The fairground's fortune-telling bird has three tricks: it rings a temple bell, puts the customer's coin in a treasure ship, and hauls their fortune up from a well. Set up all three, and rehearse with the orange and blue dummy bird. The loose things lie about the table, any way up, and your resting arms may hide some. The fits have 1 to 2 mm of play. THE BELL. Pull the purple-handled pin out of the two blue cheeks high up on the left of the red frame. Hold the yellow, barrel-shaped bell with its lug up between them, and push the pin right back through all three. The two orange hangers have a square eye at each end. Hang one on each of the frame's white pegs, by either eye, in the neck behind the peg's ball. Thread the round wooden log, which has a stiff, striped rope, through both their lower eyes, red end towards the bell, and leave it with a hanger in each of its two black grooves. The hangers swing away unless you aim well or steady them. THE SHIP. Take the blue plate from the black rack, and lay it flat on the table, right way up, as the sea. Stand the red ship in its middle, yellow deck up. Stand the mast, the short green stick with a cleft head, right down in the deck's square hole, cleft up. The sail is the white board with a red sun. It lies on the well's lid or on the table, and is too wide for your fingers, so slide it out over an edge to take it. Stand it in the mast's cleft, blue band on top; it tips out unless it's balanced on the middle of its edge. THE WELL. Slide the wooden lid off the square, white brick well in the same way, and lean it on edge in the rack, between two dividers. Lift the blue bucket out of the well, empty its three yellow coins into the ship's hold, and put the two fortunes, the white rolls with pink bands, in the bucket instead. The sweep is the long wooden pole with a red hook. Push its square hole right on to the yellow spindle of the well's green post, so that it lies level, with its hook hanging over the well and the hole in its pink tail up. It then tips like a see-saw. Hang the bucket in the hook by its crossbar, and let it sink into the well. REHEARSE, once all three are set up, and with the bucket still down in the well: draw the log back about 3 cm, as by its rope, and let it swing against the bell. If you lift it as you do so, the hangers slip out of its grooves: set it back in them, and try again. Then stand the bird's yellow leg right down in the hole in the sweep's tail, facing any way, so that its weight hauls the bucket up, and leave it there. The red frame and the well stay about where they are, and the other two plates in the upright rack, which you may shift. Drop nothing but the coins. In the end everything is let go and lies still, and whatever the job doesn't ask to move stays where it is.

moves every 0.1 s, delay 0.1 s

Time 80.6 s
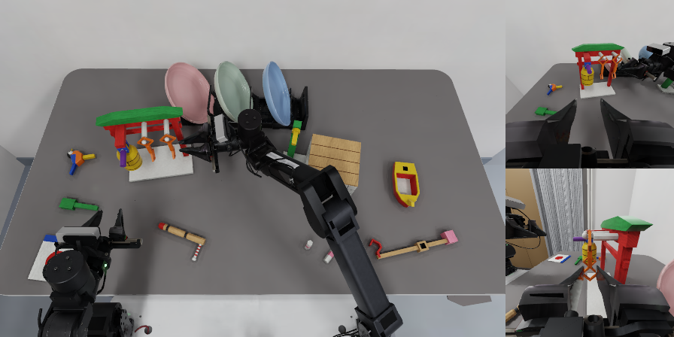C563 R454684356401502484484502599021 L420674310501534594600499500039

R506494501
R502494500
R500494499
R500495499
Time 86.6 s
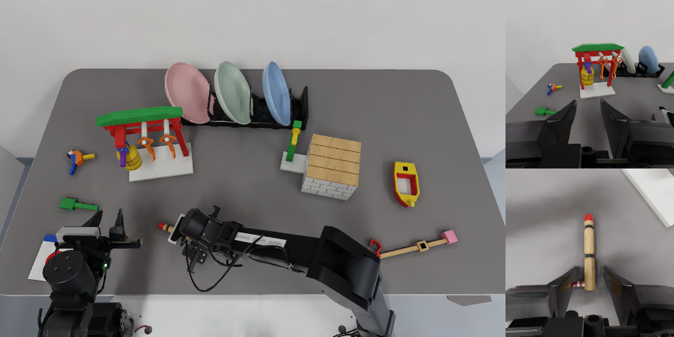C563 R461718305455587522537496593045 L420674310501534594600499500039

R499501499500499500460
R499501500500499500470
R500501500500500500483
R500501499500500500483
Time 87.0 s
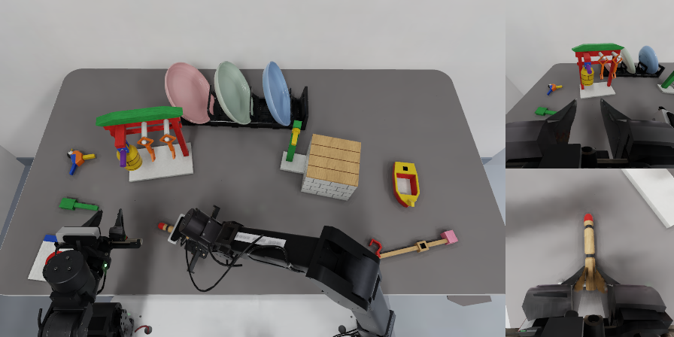C563 R461718305455587522537496593017 L420674310501534594600499500039

R500501499500500500483
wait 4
R501495499
R501489500
R504481505503498500490
R504474512506497502490
R510472524513494504490
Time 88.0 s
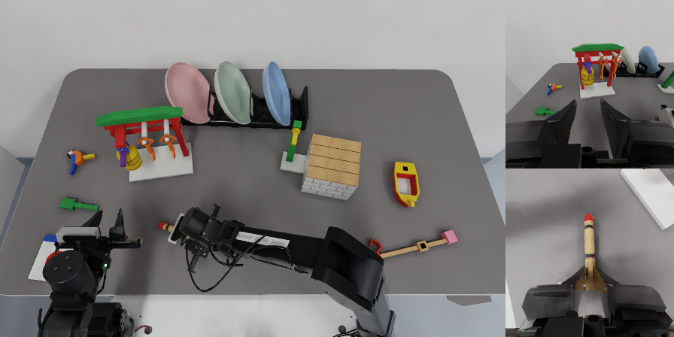C563 R462715305455586523536494593017 L420674310501534594600499500039

R516475532517492504490
R520476541523490504490
R521475545528488505490
R520473545530488504490
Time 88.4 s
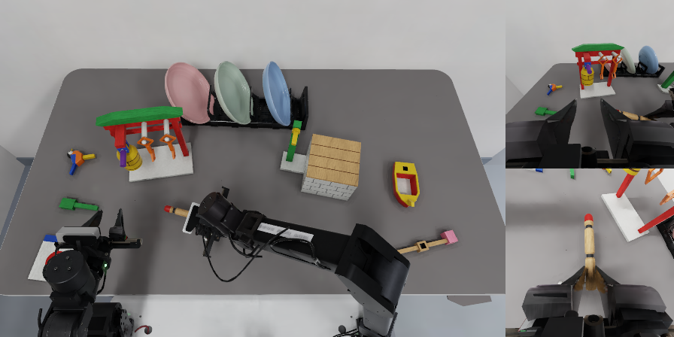C563 R469708317448578536527475593017 L420674310501534594600499500039

R517471543531487504490
R514471540531487502490
R513473538531488500490
R512475536531489498490
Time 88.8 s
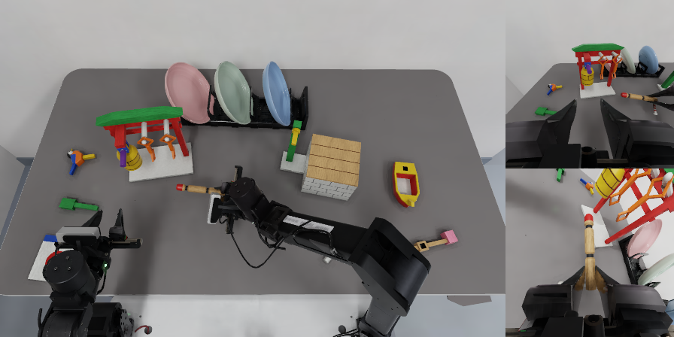C563 R477701334440560553515443581017 L420674310501534594600499500039

R511476536531491497490
R509479538531494495490
R508481539531496494490
R503482536528499495490
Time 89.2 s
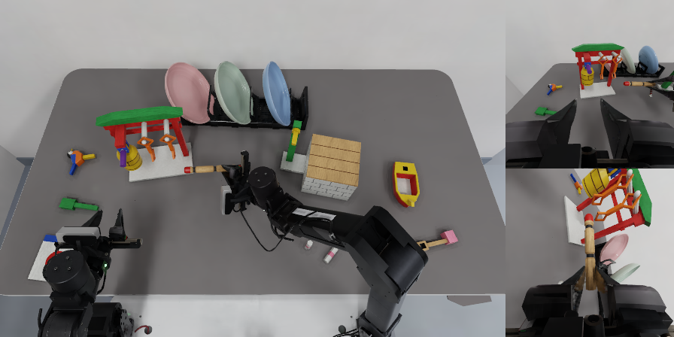C563 R482696348438540567505417555017 L420674310501534594600499500039

R498481533525500496490
R493483524518501497490
R492487517513502498490
R490491508507501499490
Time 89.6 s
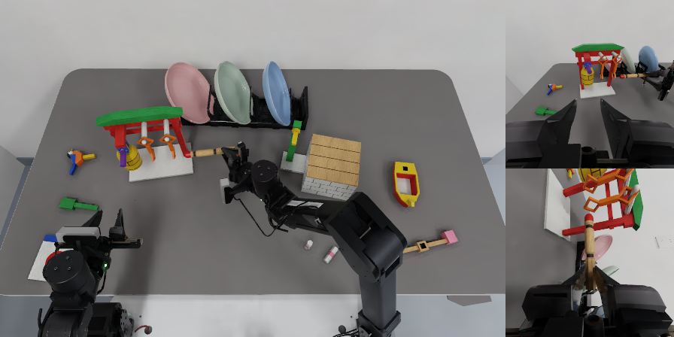C563 R481693359439525576500405531017 L420674310501534594600499500039

R490494503503500500490
R494495501
R498498501
hold
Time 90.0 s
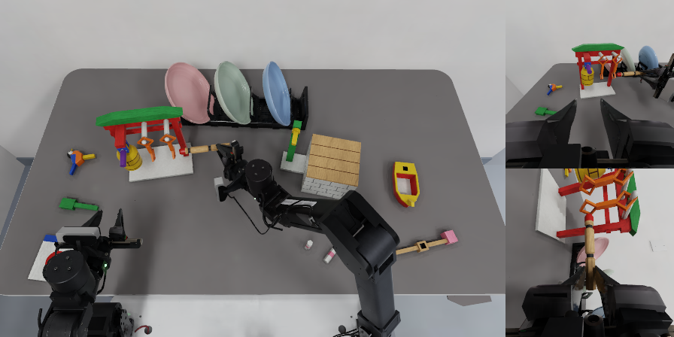C563 R478691360439522577499404527017 L420674310501534594600499500039

hold
R500498501
R500498501
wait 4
R499499500
R498498501
R495498501
R493499500
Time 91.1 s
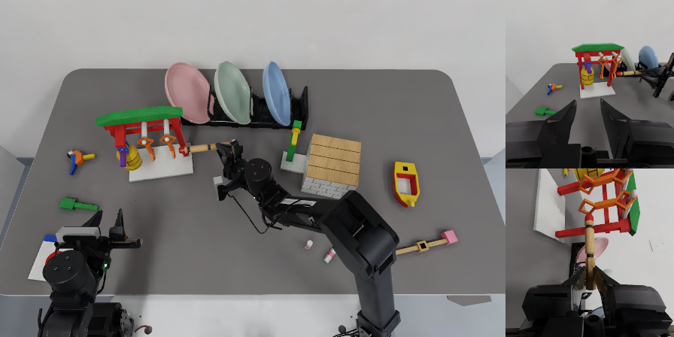C563 R477690361440521577499404526017 L420674310501534594600499500039

R490501499
R488502498
R487502498
R486502498
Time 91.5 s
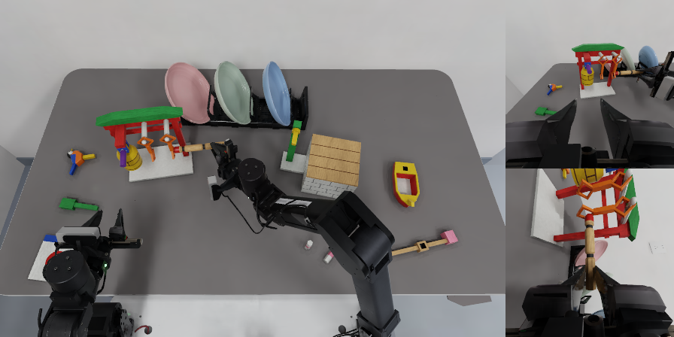C563 R473690360440521577499403526017 L420674310501534594600499500039

R487502498
R488502498
R492502499
R493502499
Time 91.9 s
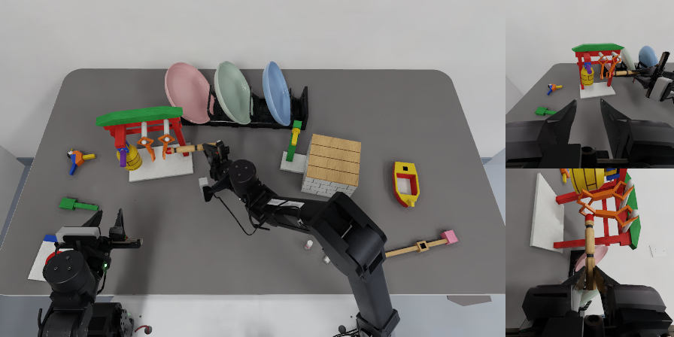C563 R469690359440521577499403526017 L420674310501534594600499500039

R493501499
R491501498
R493502499
R494502499500501501490
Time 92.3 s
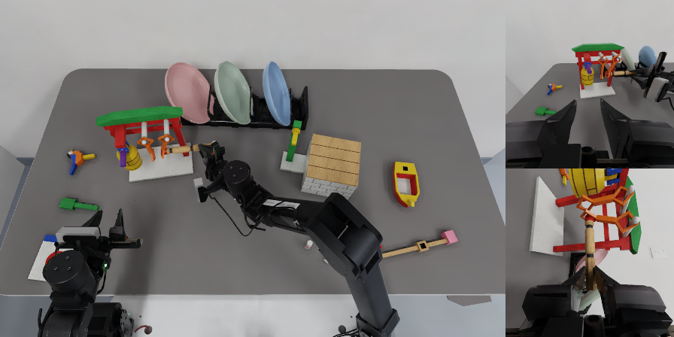C563 R466690359440521577499404526017 L420674310501534594600499500039

R494502499
R496501499
R498499500
hold
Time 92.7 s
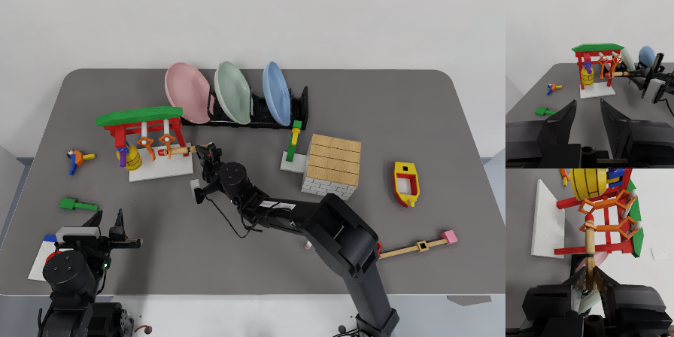C563 R464691358440522577499404526017 L420674310501534594600499500039

hold
hold
hold
hold
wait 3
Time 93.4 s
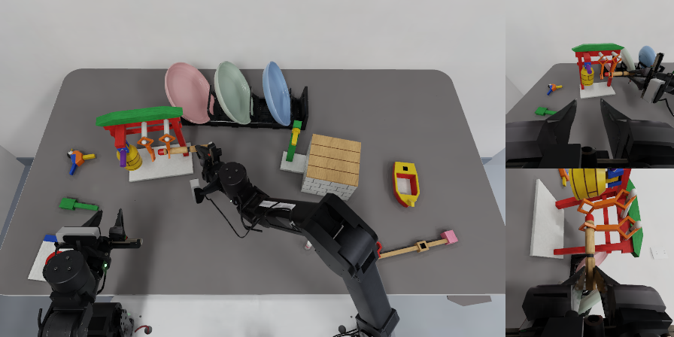C563 R464690359440521577500404526017 L420674310501534594600499500039

hold
R499500500
R498500500
R495501500500499499490
R493501499
R490502498
R488503498
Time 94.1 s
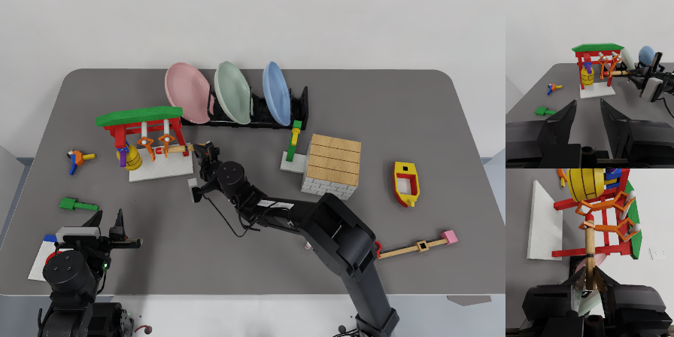C563 R462690359440520577501403526017 L420674310501534594600499500039

R488503497
R489503497
R492503498
R494503499
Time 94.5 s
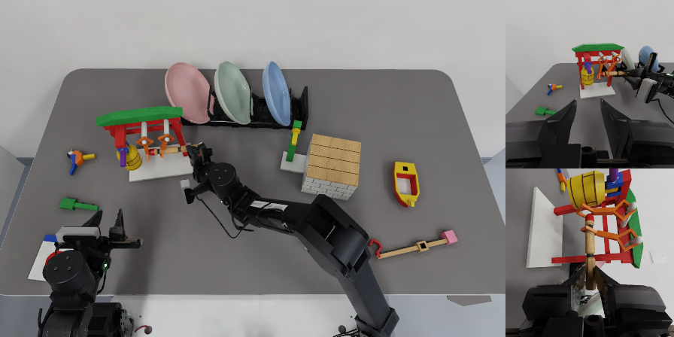C563 R458690358439520577500403526017 L420674310501534594600499500039

R494503499
R492503498
R494503498
R495503498
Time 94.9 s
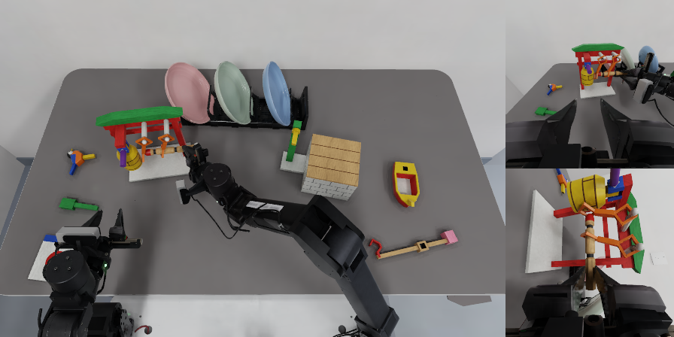C563 R455690358440520577500403525017 L420674310501534594600499500039

R495502499
R496503499
R498503498
R499503499
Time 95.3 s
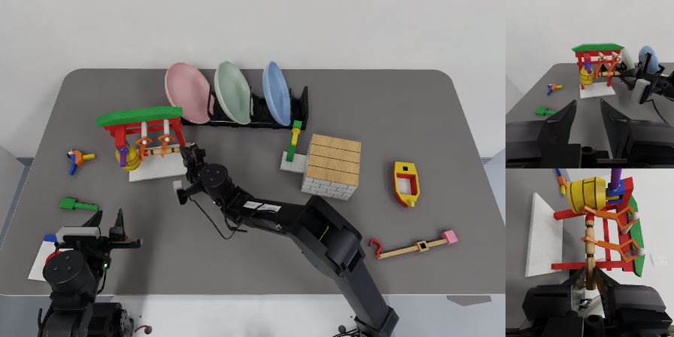C563 R454690358440520577500403526017 L420674310501534594600499500039

R499502499
R499502499
R499502499
hold
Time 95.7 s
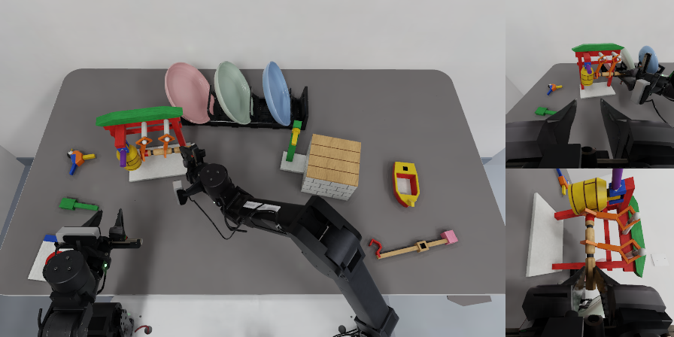C563 R454690358440521577500403526017 L420674310501534594600499500039

hold
hold
hold
hold
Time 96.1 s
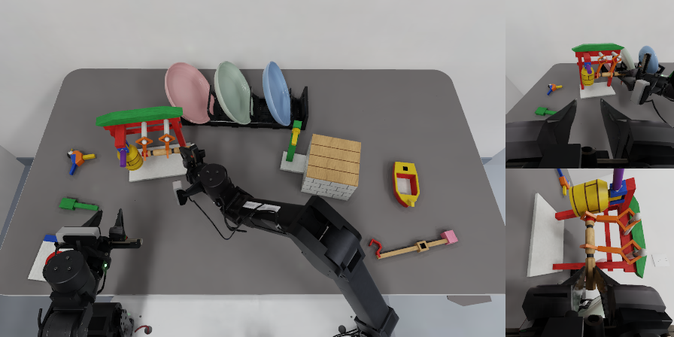C563 R454690357440521577499403526017 L420674310501534594600499500039

hold
hold
hold
hold
R500501500
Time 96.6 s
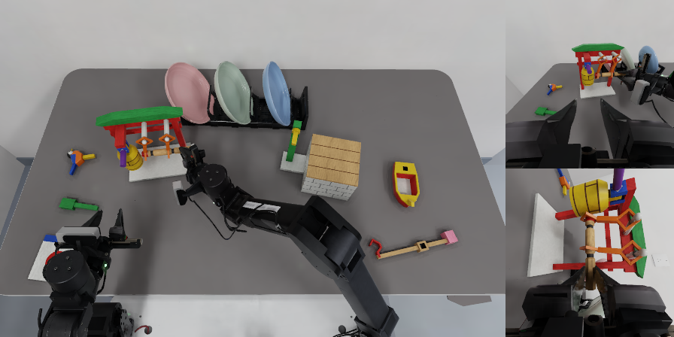C563 R454691357440521577499403526017 L420674310501534594600499500039

R500502499
R500503499
R501503499
R501502499
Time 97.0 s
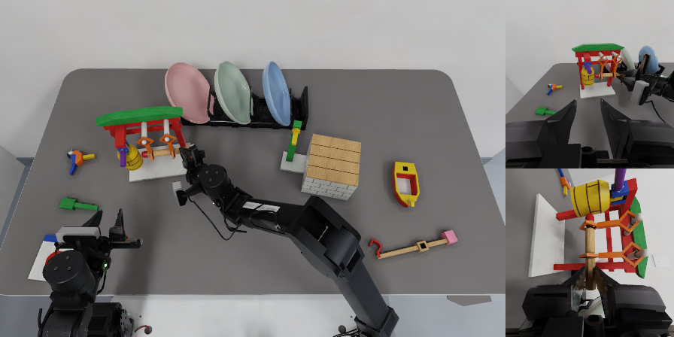C563 R453691357440522577499404526017 L420674310501534594600499500039

R501501500
hold
hold
hold
hold
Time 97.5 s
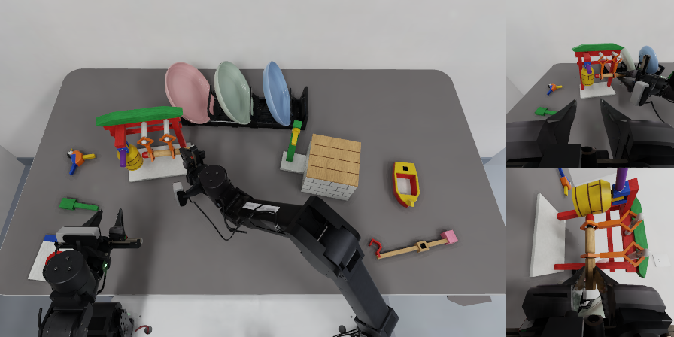C563 R453692357440521577499404526017 L420674310501534594600499500039

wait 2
R501501500
R501502500
R500502500
R500503500
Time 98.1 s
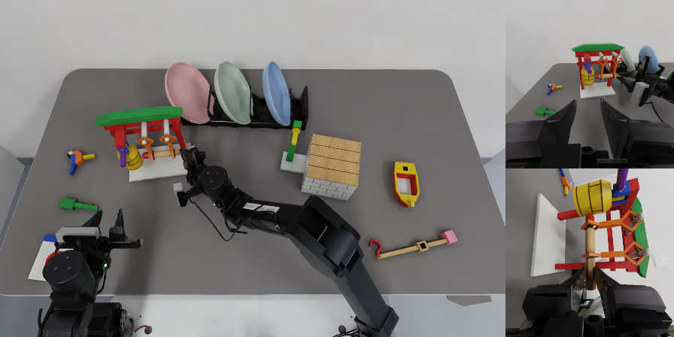C563 R454692357440521577499403526017 L420674310501534594600499500039

hold
hold
hold
hold
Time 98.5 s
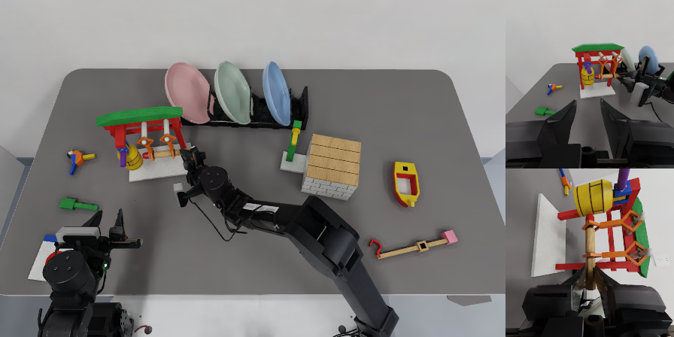C563 R454692357440521577499403526017 L420673310501534594600499500039

R500501500499500500524
R500501500499500500524
R500501500500500499518
hold
hold
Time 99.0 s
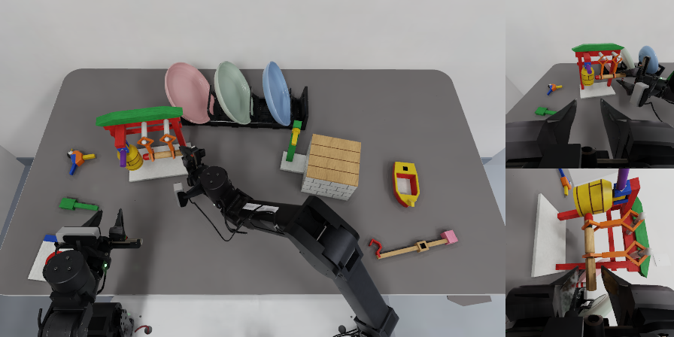C563 R454692357440521577500404526039 L420673310501534594600499500039

hold
hold
R503499497
R506497493
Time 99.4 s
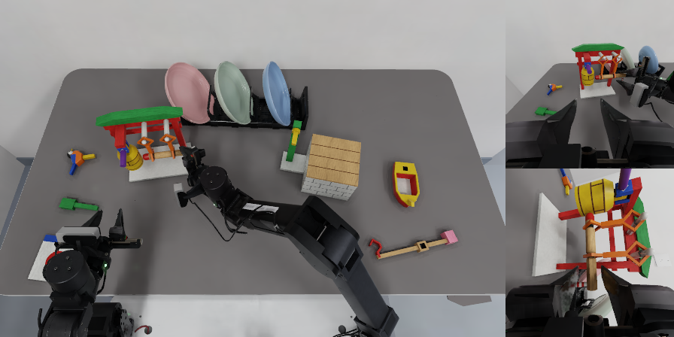C563 R454693357440522577499404526039 L420673310501534594600499500039

R509494489
R508490488
R506491488
R506493490
